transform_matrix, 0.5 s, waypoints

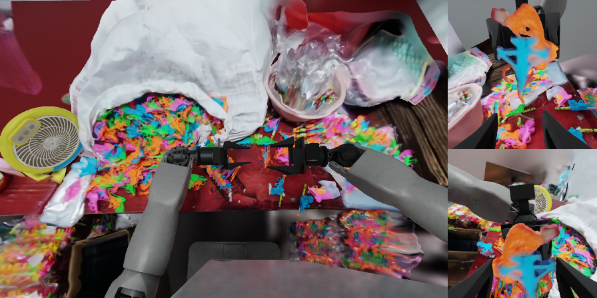R 398 -72 274, -1 100 0, 97 1 25, 57. L 420 -13 228, 2 -100 1, -93 -2 -36, 41. Base. Head 0 66. Camera 162 61 863, 40 0 -91, 0 -100 0
right matrix: -0.251 0.968 -0.008 0.398 0.000 0.008 1.000 -0.072 0.968 0.251 -0.002 0.274; gripper: 0.057
left matrix: -0.358 -0.933 0.018 0.420 0.003 -0.021 -1.000 -0.013 0.934 -0.358 0.011 0.228; gripper: 0.041
base: 0.000 0.000 0.000
head: 0.000 1.149

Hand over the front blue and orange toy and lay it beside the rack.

right matrix: -0.251 0.968 -0.007 0.398 0.000 0.008 1.000 -0.072 0.968 0.251 -0.002 0.274; gripper: 0.053
left matrix: -0.386 -0.922 -0.010 0.423 0.062 -0.015 -0.998 -0.055 0.920 -0.386 0.063 0.231; gripper: 0.040
head: 0.000 1.148
